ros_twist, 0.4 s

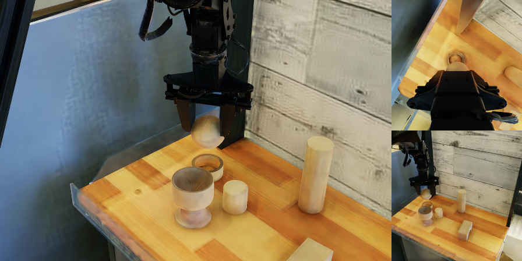R 373 238 88, 9 6 -99, 59 -81 0, 38. Camera 31 -148 416, 53 64 -55, 77 -64 0

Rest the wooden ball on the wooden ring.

twist: {linear: {x: 0.010, y: 0.006, z: -0.027}, angular: {x: -0.01, y: 0.00, z: 0.00}}
gripper: {position: 0.027}
